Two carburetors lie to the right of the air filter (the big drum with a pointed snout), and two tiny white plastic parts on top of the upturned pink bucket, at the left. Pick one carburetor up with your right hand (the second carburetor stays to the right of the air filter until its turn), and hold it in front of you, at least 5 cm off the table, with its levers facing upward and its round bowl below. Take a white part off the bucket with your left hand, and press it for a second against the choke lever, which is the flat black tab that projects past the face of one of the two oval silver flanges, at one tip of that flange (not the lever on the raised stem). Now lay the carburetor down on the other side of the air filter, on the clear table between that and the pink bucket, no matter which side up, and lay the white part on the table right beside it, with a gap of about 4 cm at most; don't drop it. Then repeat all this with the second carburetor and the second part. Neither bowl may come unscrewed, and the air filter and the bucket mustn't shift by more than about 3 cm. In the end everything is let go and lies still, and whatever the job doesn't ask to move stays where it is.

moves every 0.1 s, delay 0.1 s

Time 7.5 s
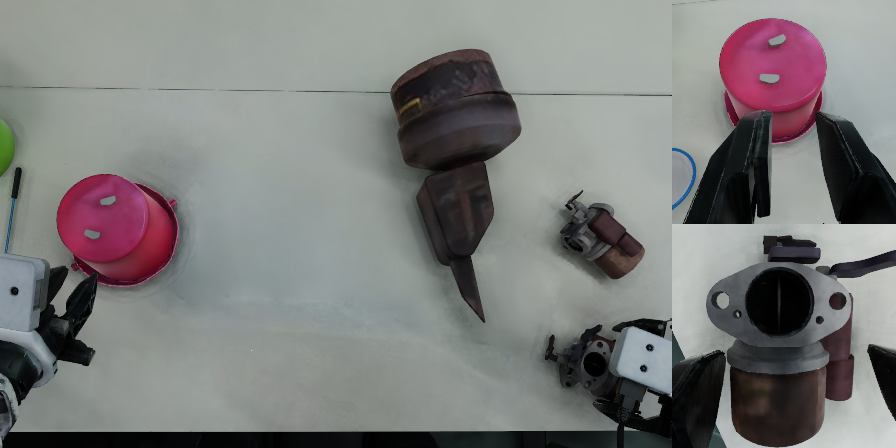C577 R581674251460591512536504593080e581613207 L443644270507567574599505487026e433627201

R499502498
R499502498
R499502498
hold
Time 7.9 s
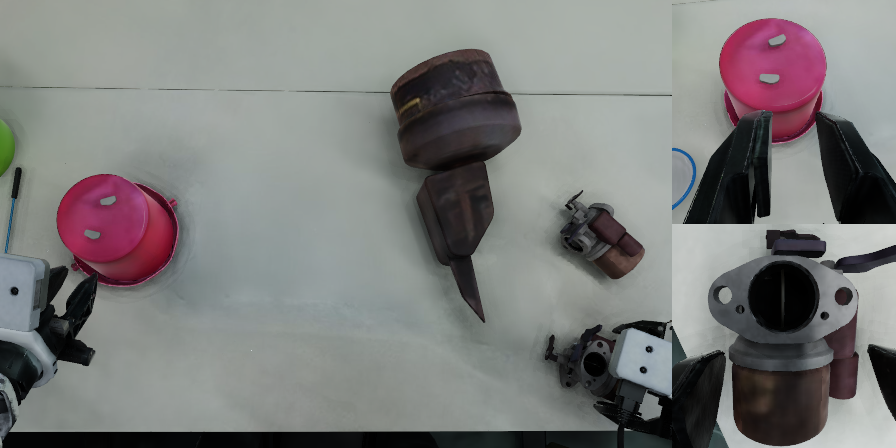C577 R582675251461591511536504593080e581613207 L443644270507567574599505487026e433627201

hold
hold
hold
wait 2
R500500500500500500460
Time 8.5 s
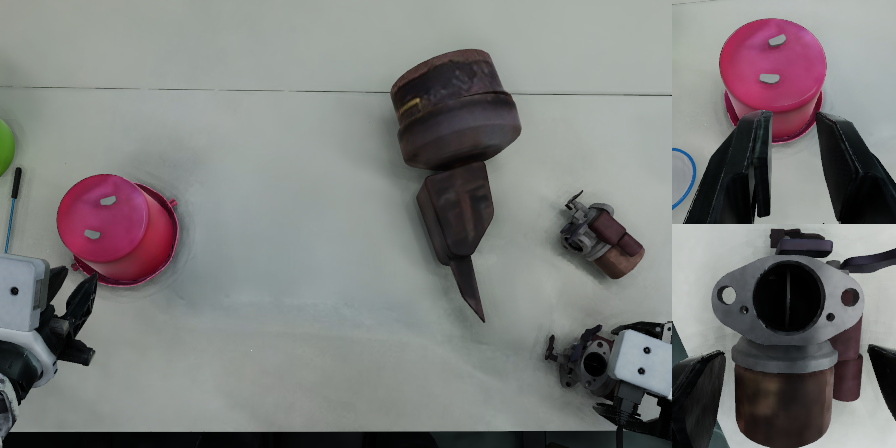C577 R581675251461591510535504594080e581613207 L443644270506567574599505487026e433627201

R500500500500500500460
R500500500500500500460
R500500500500500500460
R500500500500500500460
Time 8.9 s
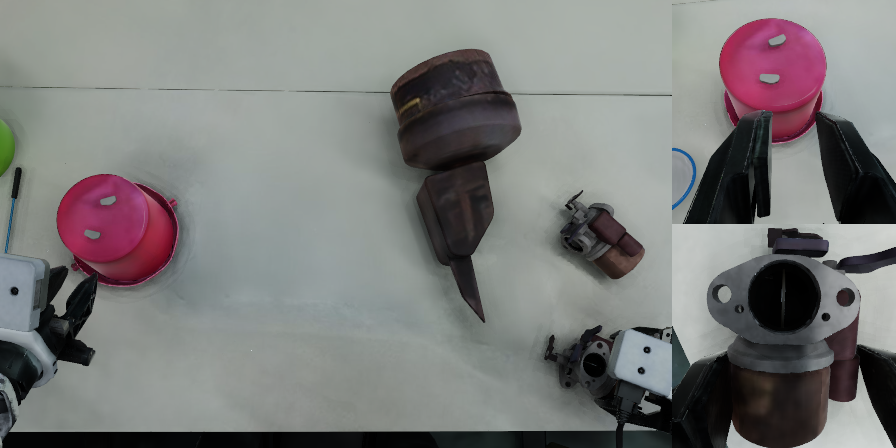C577 R581675251461591511535504594067e581613207 L443644270506567574599505487026e433627201

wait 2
R498487501501500503490
R497474503502500507490
R487449509506500514490
R479432518510500519490 Le493491497
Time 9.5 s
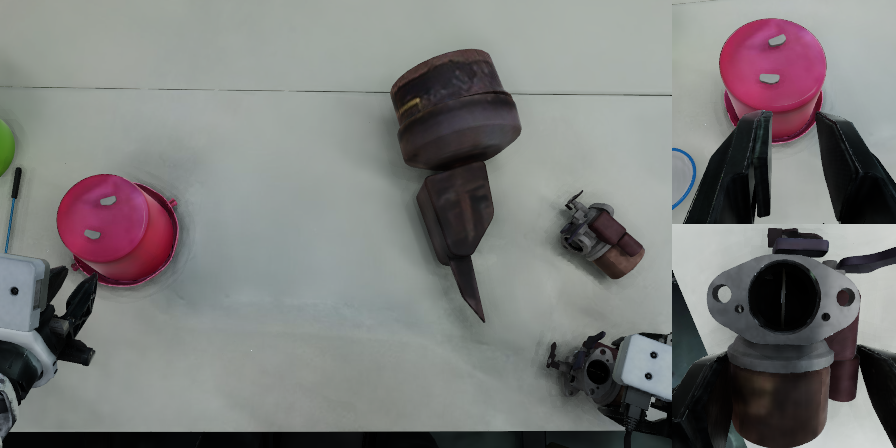C577 R581669250455589510535507594067e582610206 L443644270506567574599505487026e432626201

R457434522512500524490 Le492489496
R441443527513500526490
R427459526511500526490 L501502507
R424470525510500524490e500504504 L499506512
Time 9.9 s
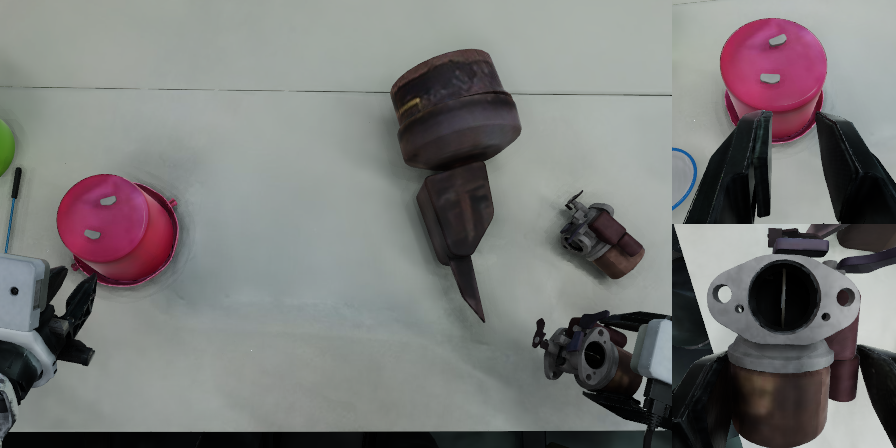C577 R567653255436575517532506594067e583606203 L443644271507567574599505487026e431625200

R421480522509499524490 L496512520
R420485518508499525490 L495516525498501501500e494495519
R419489517507499528490 L495517523e494495517
R420493515507498530490 L495518518
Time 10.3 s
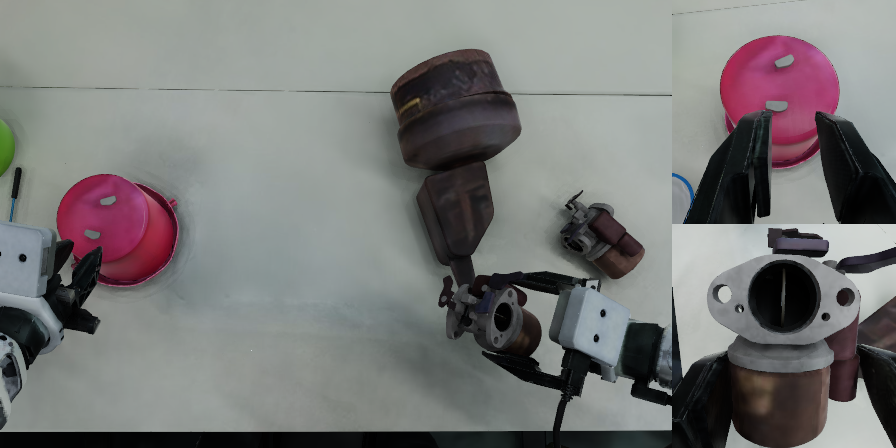C577 R537646264416547525530503595067e579615207 L443648279507567574599505486026e430625206

R420496515507498532490 L497516509
R422499515508497531490 L496512504
R430500514508497528490 L497508501
R438500512509497525490 L498507500
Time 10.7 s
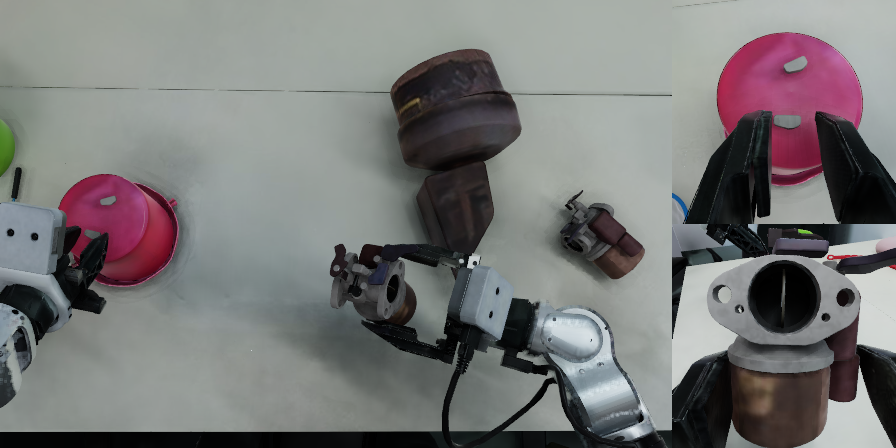C577 R512645270404514526527506596067e570630213 L442652282507568573599505486026e430625209

R455500507507498518490 L499504500
R467498504506498514490 L499502500
R483497501505499507490 L498501499
R490494500504499504490 L498501499
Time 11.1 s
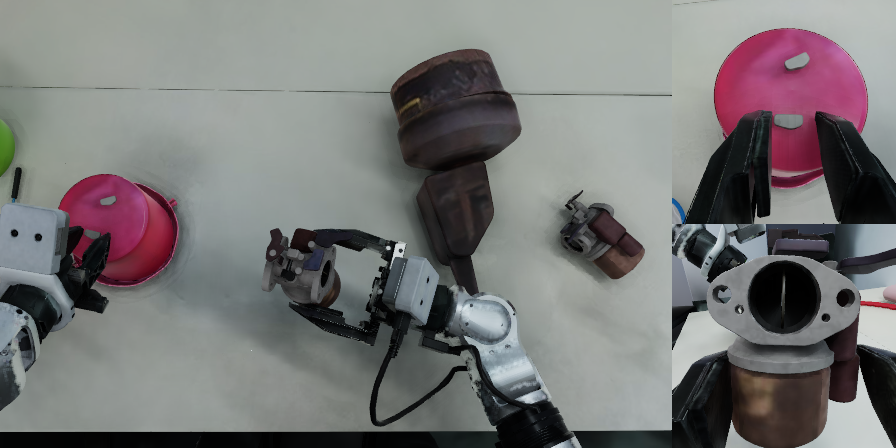C577 R497647274404492526525506597067e556639219 L442653282507567573599505486026e430625208

R495493499503498502490 L498501499
R495492499503498503490 L498501499
R495491499503499503490 L498501499
R495490499503499503490
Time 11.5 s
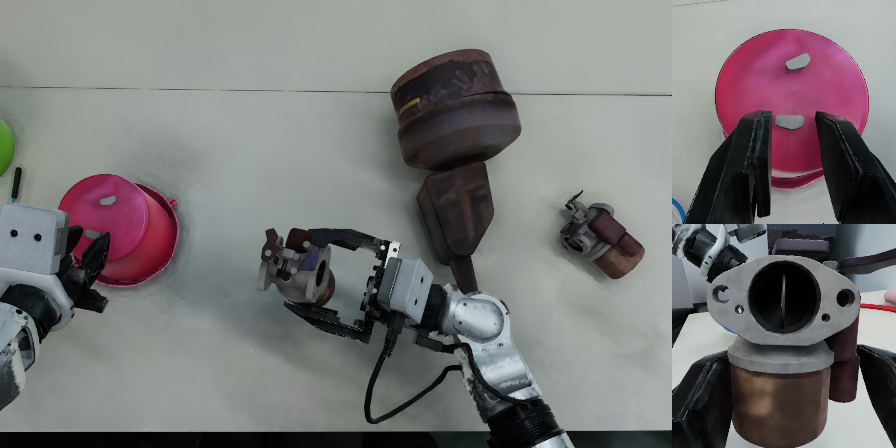C577 R497648273404492525525505597067e555640219 L442653282507567574599505486026e430625208

R495491499502499502490
R497495500
R499497500
hold
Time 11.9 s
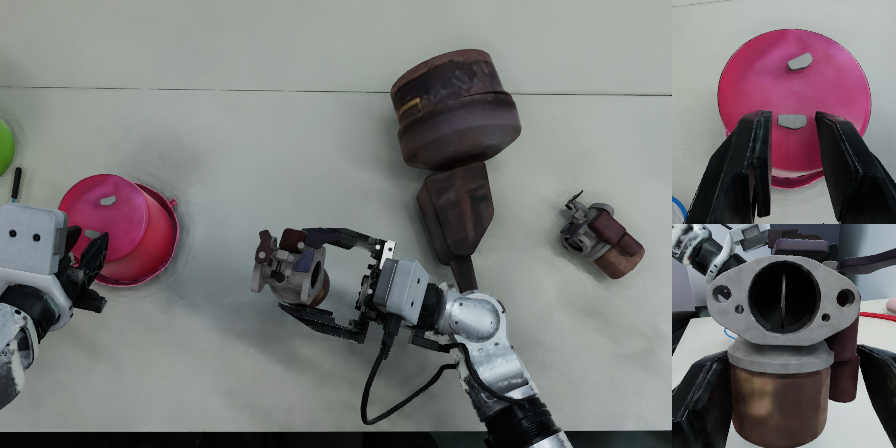C577 R496646273403490524524503597067e554640219 L442653282507567574599505486026e430625208

hold
hold
hold
hold
L500500499500500501474
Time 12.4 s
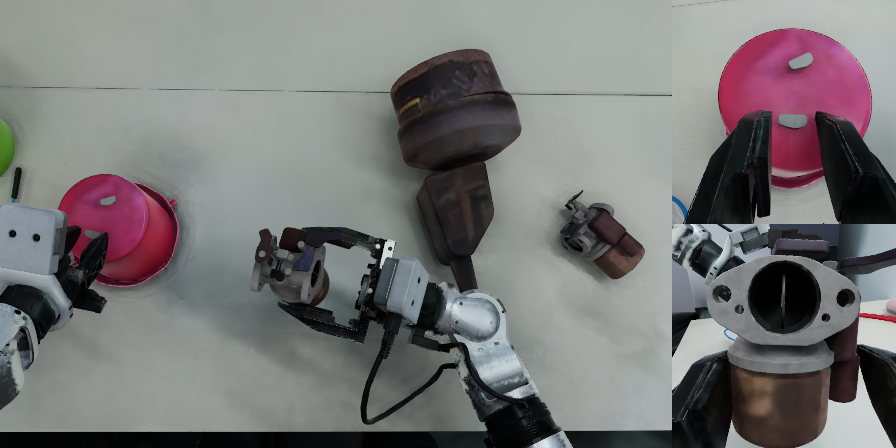C577 R496646273403489524524503597067e554640220 L442653282507567574599505486026e430625208

L500500499500500501474
L500500500500500501486
L500500500500500500486
L500500500500500500486
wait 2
L501489500499502500490
L501478500499505500490
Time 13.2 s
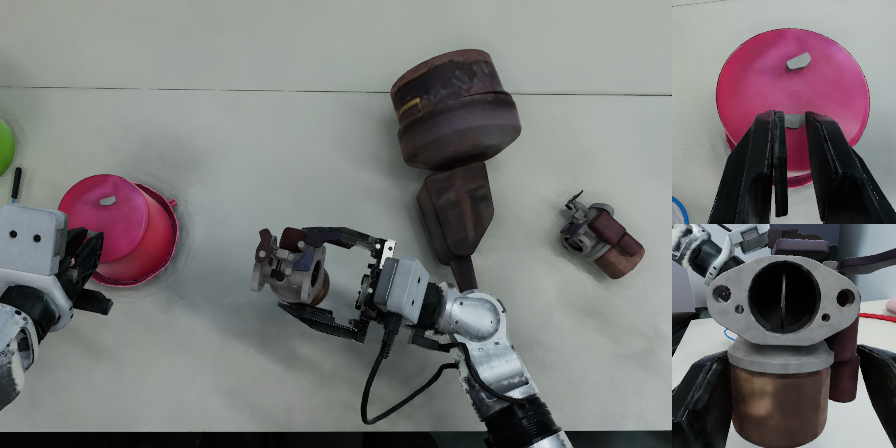C577 R496646273403490524524503597067e554640220 L442653282507568573599506485014e429623209

L513458498497516500490
L527442498496525500490
L542445492493533499490
L549457487490535498490
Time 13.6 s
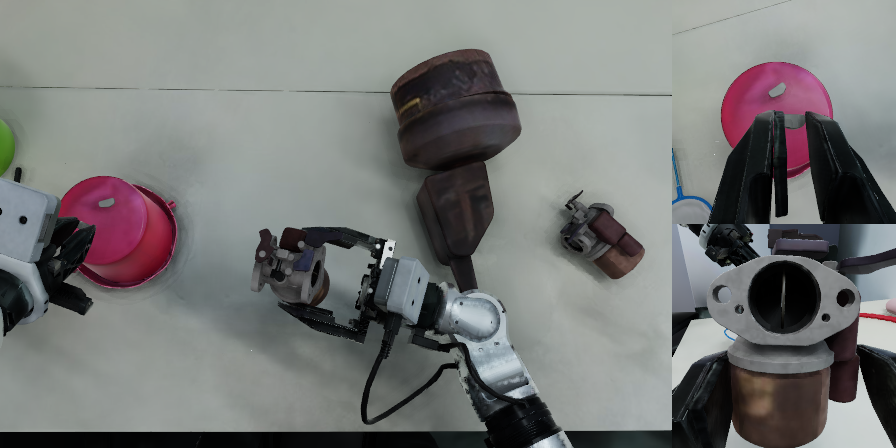C577 R496646273403490524524503597067e554640219 L446639282518572567594508466014e425615215

L552466484489536498490e495448528
L551470484488536499490e501450530
L554475486487536498490
L557480487486536498490
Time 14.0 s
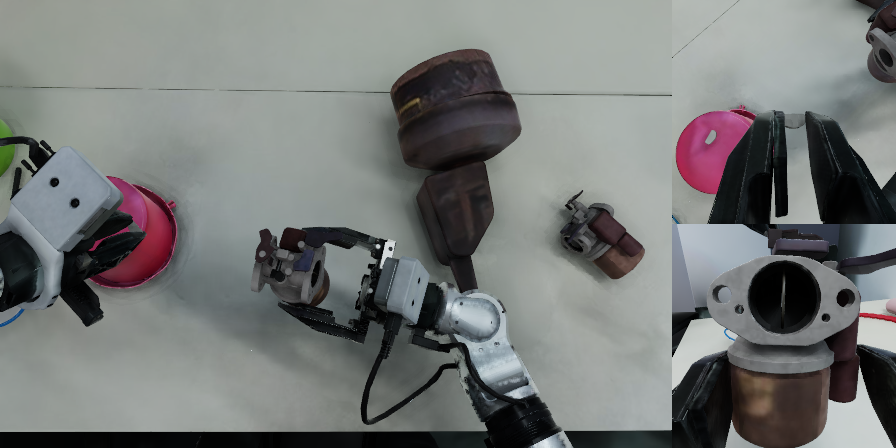C577 R496646273403490524524503597067e554640219 L467622279546578542564503423014e425598230

L550493491487529501490
L545501496488523502490
L534503500492515502490
L524500504496510501490
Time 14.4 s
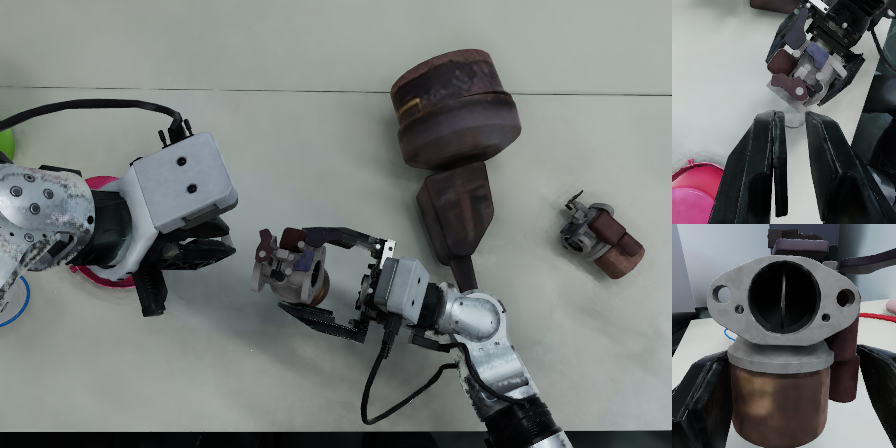C577 R496646273403490524524503597067e554640219 L483621277554583516538493408014e432594243

L512499504499505500490e507491507
L507496504501503498490e502492502
L504494503501501497490
L505493503502501497490
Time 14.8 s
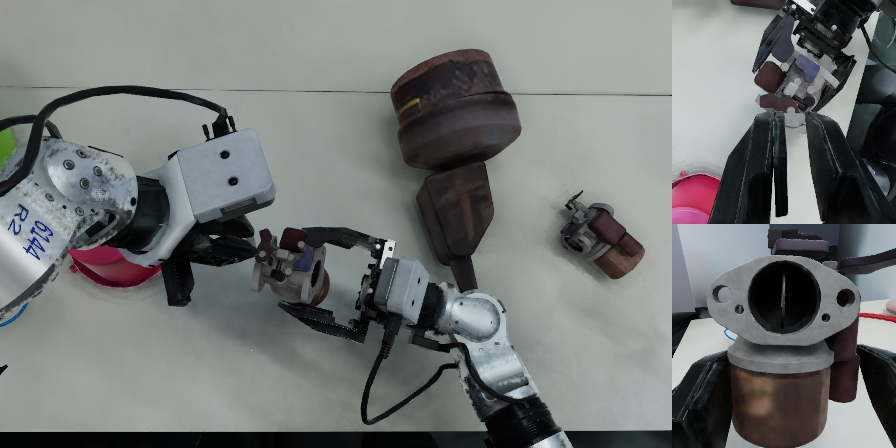C577 R496646273403490524524503597067e554640219 L486622277552585509533490406014e436592247

L505492504502501498490
L505492504503501498490
L504494503502501498490
L502496502
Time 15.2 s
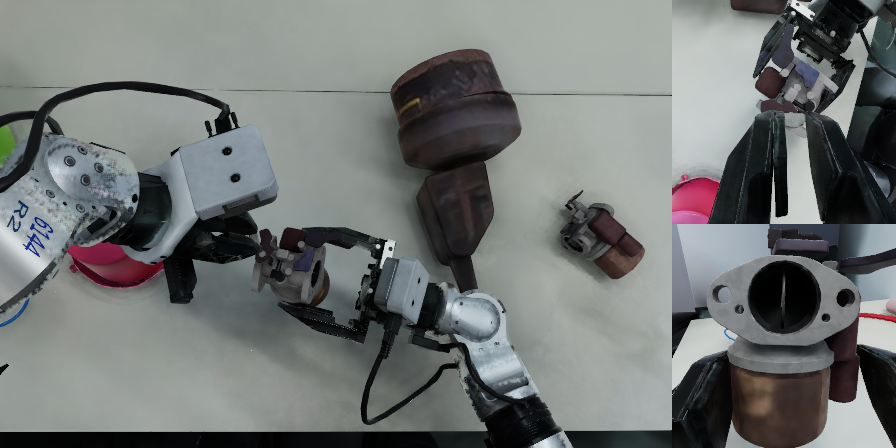C577 R496646273403490524524503597067e554640219 L487621278553584510532491406014e436591247

L501497501
L501498500
hold
hold
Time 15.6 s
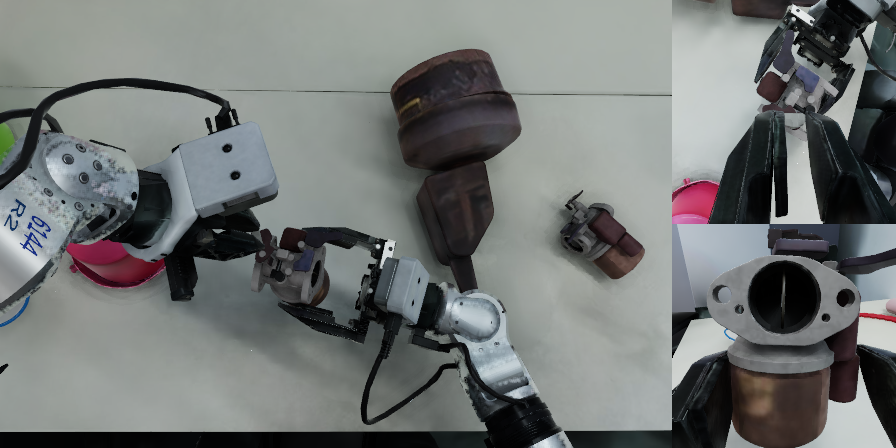C577 R496646273403490524524503597067e554640219 L488621278554583511532491406014e436591247

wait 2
L508502502
L515504503
L526508507
L532511509501498500490
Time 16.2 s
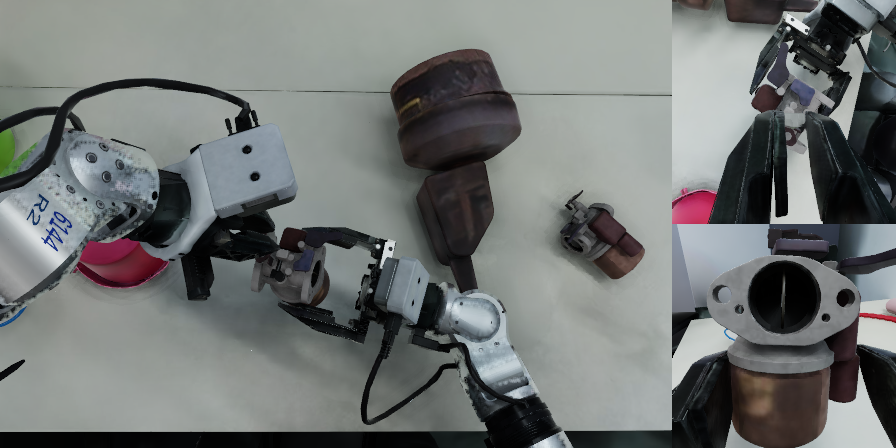C577 R496646273403490524524503597067e554640219 L493622279555583509530491405014e440593250

L529516507
L519519506e510507506
L508518504e501502500
L505516501
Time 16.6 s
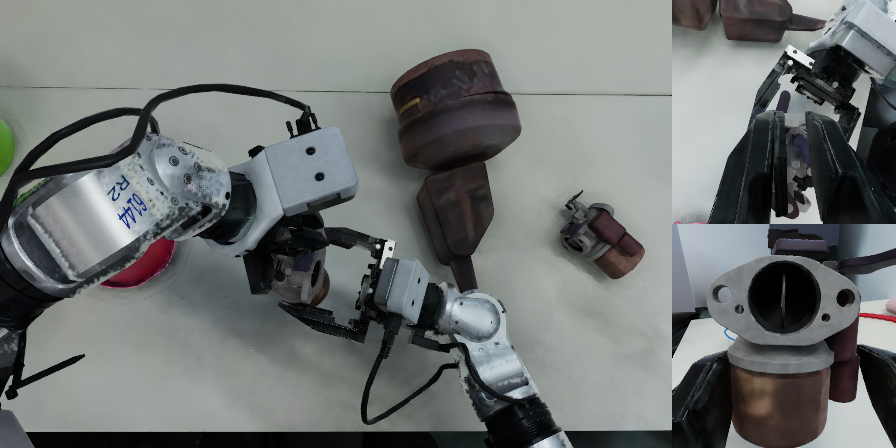C577 R496646273403490524524503597067e554640219 L501628280555583511531492405014e445597254

L503512500
L502511500
L502507499
L501504500
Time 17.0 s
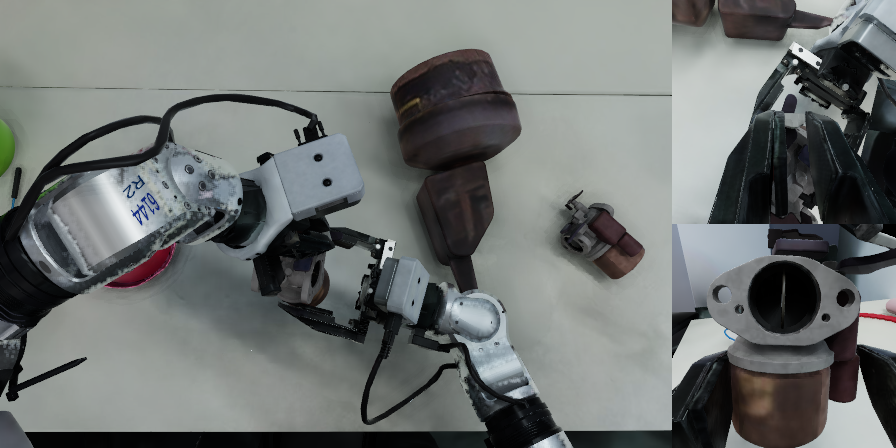C577 R496646273403490524524503597067e554640219 L502630280555583511532492406014e445597254

L500502500
L500502499
L500502499
L500502499
L501502499
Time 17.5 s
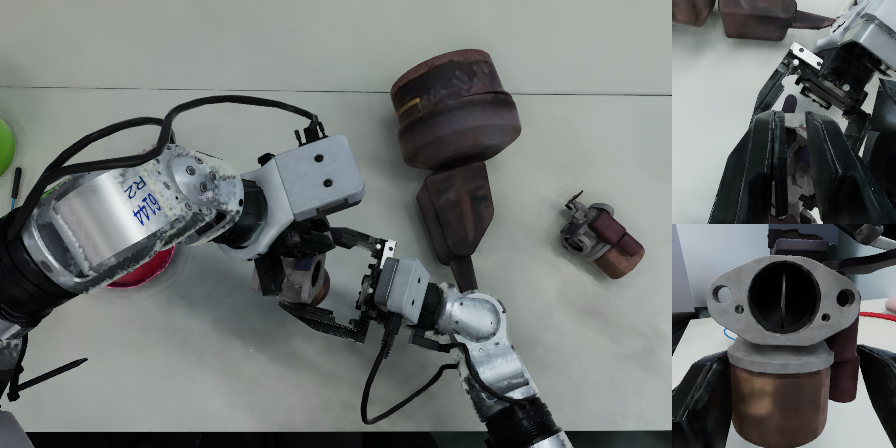C577 R496646273404490524524504597067e555640219 L502631280555583511532492406014e445597254

L500502499
hold
hold
hold
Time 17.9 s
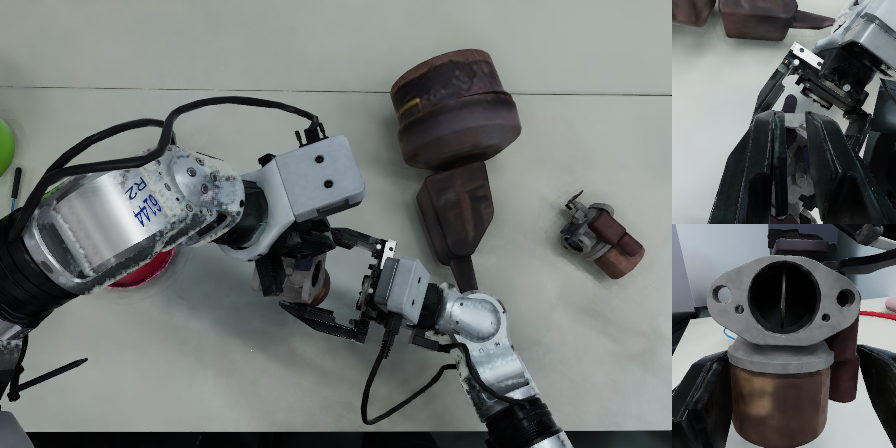C577 R496646273403490524524504597067e555639220 L502631280555583512532492406014e444597253

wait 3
L498493500
L495485501
R503503507498501492490 L479477500502496498490
R506508513494501484490 L466471499504493496490
R511515522490502473490 L455477495507490494490
R512519526487503466490 L455484491509491494490e457489452
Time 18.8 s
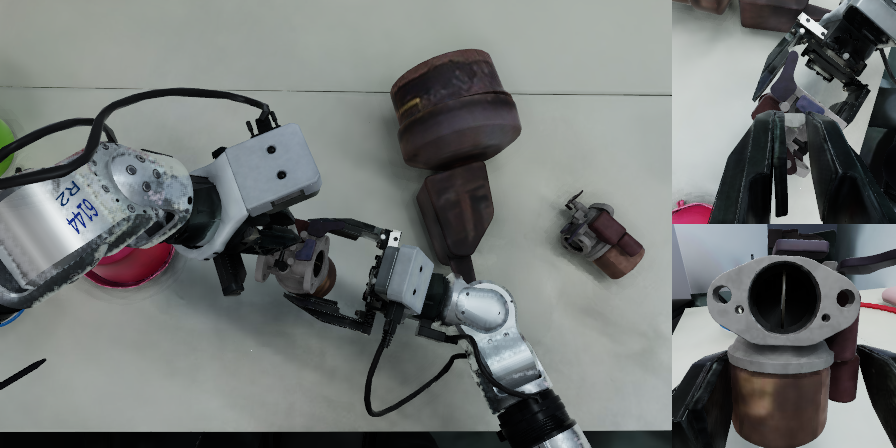C577 R498646277403505524525503597067e558636224 L490625280554582518540494409014e436594246

R515522529486504462490 L459489491510492494490e462489448
R517523528486505461490 L468488493511494493490
R520524529485506461490 L480490495508497494490
R524525530485506460490 L486488500508497495490
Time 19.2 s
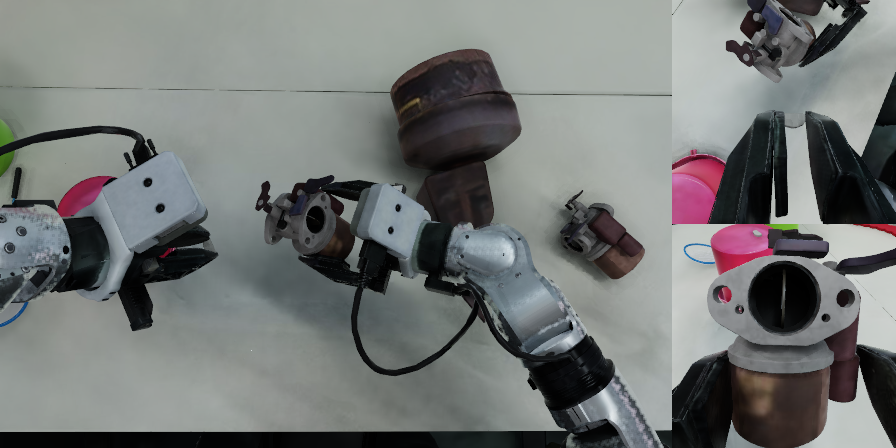C577 R501650286413543523528504596067e562629234 L476625276555578529550498413014e426591232

R524531529485507460490 L497489502506500496490
R525538528486508459490 L499492502504500498490
R517547520488507466490 L502493503503501499490
R514553515491507472490 L499495502
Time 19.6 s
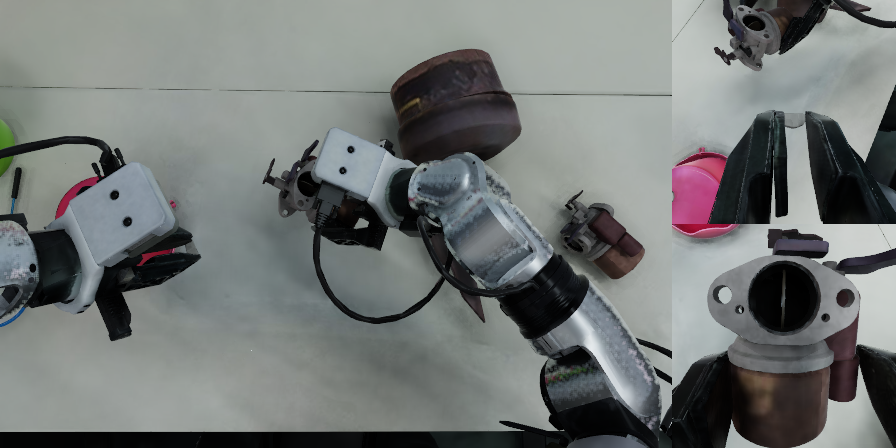C577 R503659295444581515532505594067e553619249 L474623275557575533550500413014e424588226

R513545510495507481490 L499496503
R512532510498505487490 L498496502
R512519511501505491490 L498497502
R508514510501503493490 L499498502
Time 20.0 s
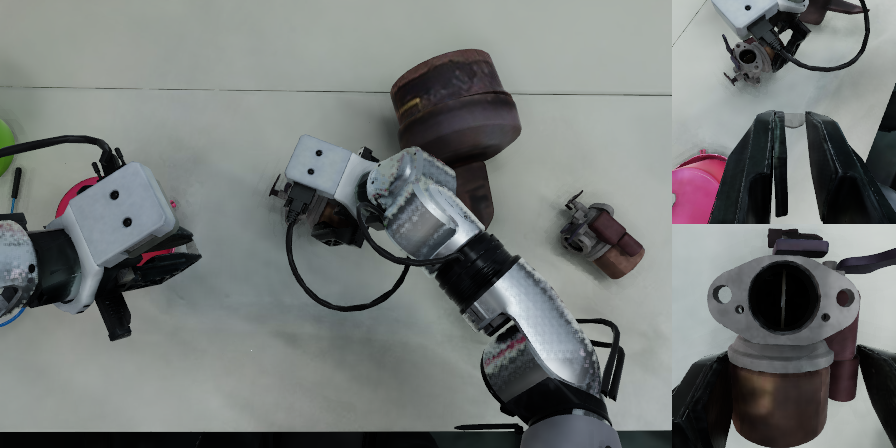C577 R503672295457590510536507593067e543619252 L474622275557575534550501413014e424588226

R509507509501503495490
R509502509502503496490
R510499508502503497490
R509498507502502497490
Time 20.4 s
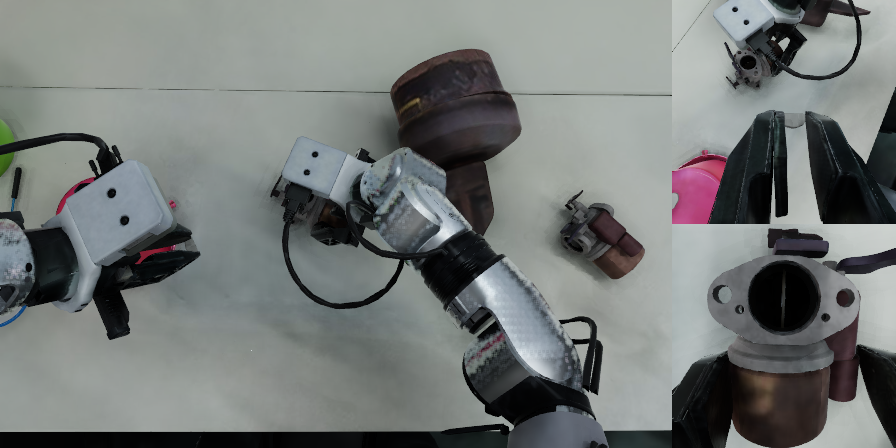C577 R504675296459591510537506593067e540619253 L474622276558574534550501413014e424588226

R509498507501502497490
R509499507501502497490
R507499505501502498490
R503499503
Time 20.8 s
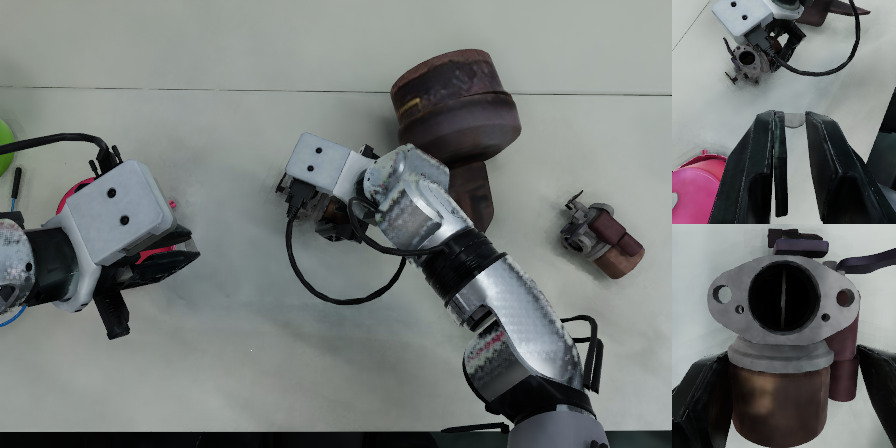C577 R506675298462592512538504592067e540619253 L474622276558574534550501413014e424588226

R501499502
hold
hold
hold
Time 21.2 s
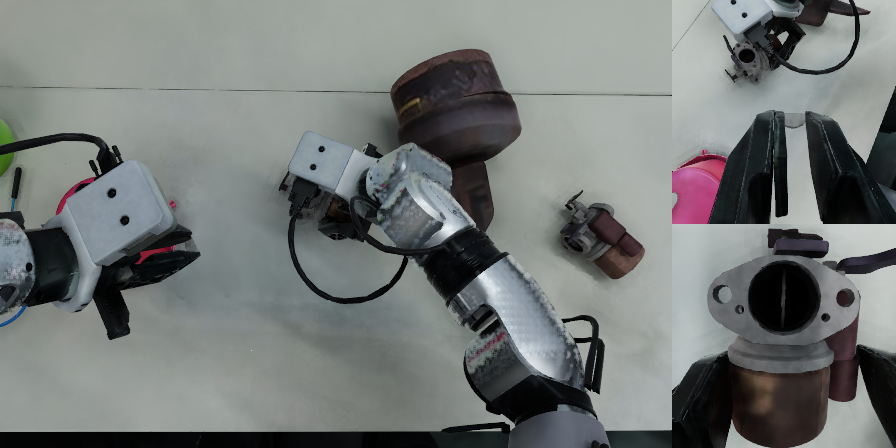C577 R506675298462592512539504592067e540619253 L474622276558574534550501413014e424588226

hold
R499499500500500500514
R499499500500500500514
R500500500500500500512
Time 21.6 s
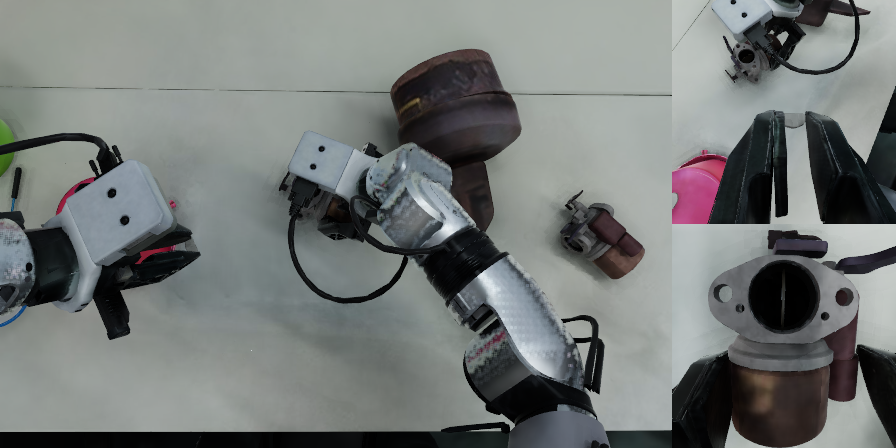C577 R505674298461591513539503592078e540618253 L474622276558574534550501413014e424588226

R501503498
R501503498
R501503498
R502503498
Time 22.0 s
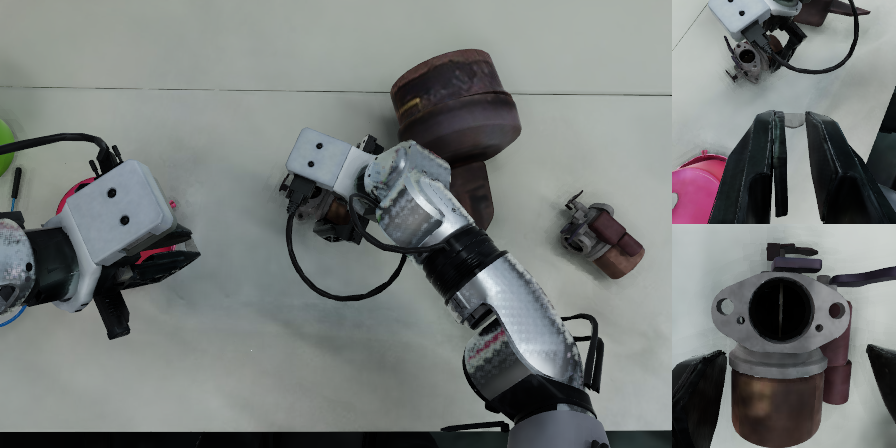C577 R505674299461591513538503592079e540618253 L474622276558574534550501413014e424588226

R502502498
R502502499
R506490498501500501500 L503512504500497499490
R510478496501501502500 L506523508501495499490
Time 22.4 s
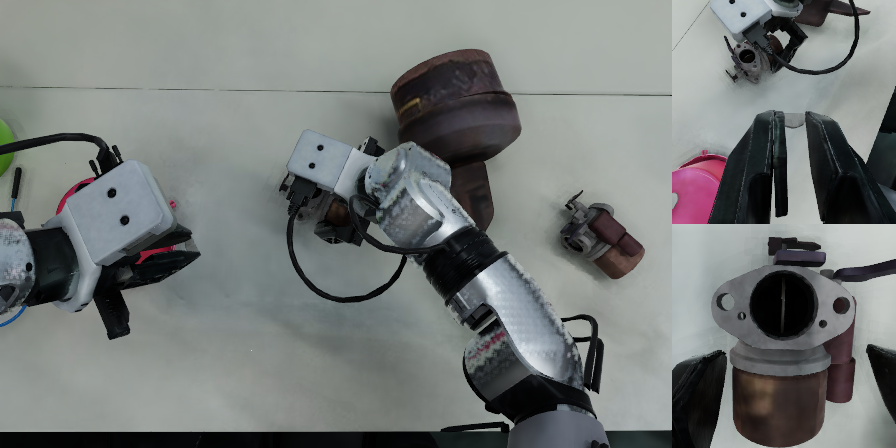C577 R507674298462592513539503592079e543618252 L474622276557574535551501414014e424590227

R518458491503501507500 L512540513502492498490
R520444487503501511500 L515549516503490498490
R532447478507502518500 L516555519504489498490
R537456471510502525500 L514555521505488499490
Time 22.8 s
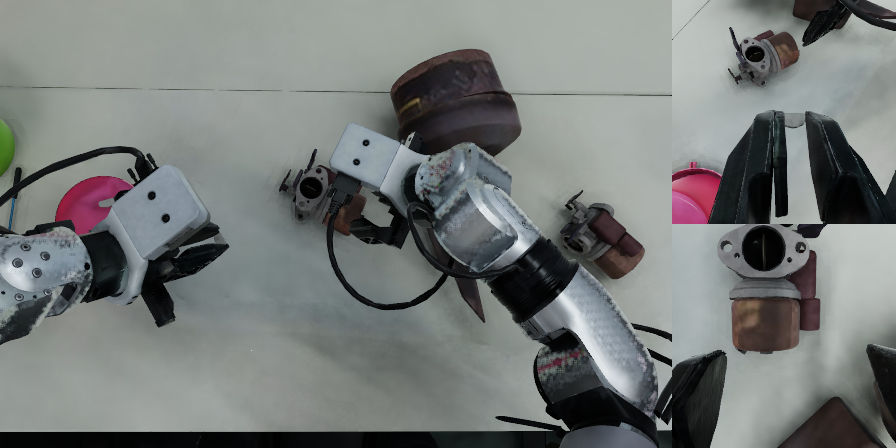C577 R518660294455588518542503591079e559617245 L479639280556572542560500420014e426600231

R546467468514503530500 L513556522505488500490
R545467473519502533500 L513556521505488500490
R550470481520503531500 L512556519505489500490
R556469489520505527500 L510555517505491501490
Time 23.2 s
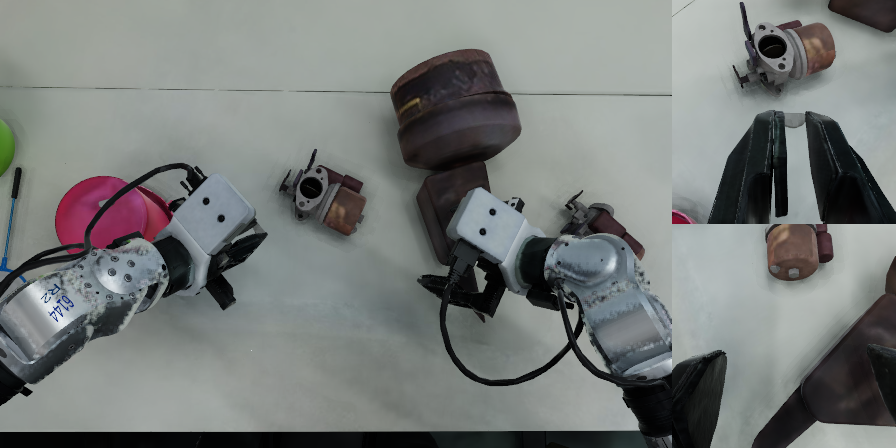C577 R534658280434570527545509589079e575619225 L484656286551569551570502429014e430613234

R566475503514509515500 L506547512504495501490
R573482511509512506500 L504541508502498501490
R577488516503513499500 L502529503
R577494516499514497500 L505520500
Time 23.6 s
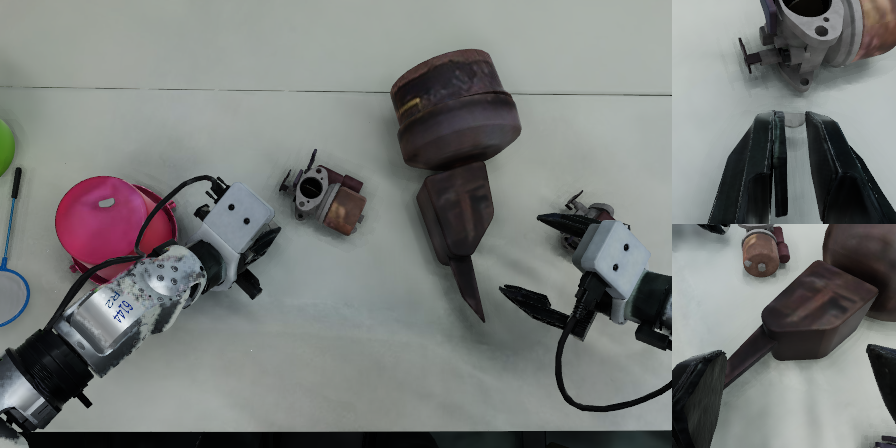C577 R559652280427554543553506584079e578618217 L486674291545568558576505435014e438624234

R571497513497513495500 L503513498
R564502508496512494500 L505510497e507509497
R548505501496509496500 L505506497
R536507497495507497500 L506501498
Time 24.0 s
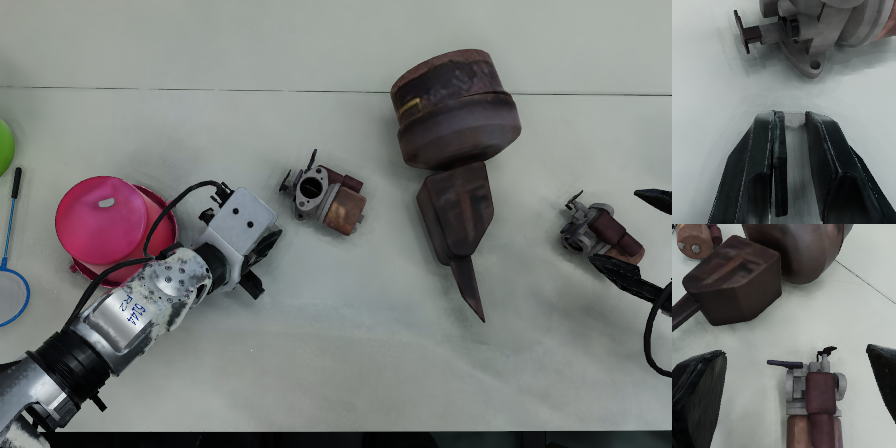C577 R579649287435556551564503577079e577615227 L486677292546567559576505435014e440627234

R522509492495504498500 L503501496
R513508491496502498500 L503501496
R507506493 L503501496
R504502497 L503501495
